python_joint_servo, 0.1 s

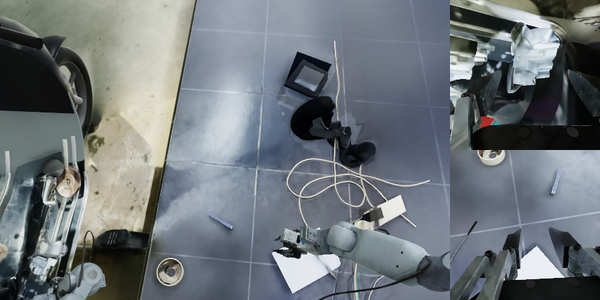R joints 27 24 -110 103 49 -1 -21, 343 -194 390, 12 56 -82, 97 -22 -1, 36. L joints 88 -40 -23 -100 82 40 87, 176 591 332, -13 66 -74, -97 -25 -5, 79. Camera 79 -36 1670, 45 1 -89, -1 -100 -2
right.servo_j([0.464, 0.426, -1.916, 1.805, 0.847, -0.010, -0.360])
right.gripper.move(0.036)
left.servo_j([1.541, -0.691, -0.393, -1.749, 1.440, 0.691, 1.520])
left.gripper.move(0.079)

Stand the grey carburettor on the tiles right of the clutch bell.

left.servo_j([1.554, -0.742, -0.443, -1.727, 1.462, 0.649, 1.500])
left.gripper.move(0.078)
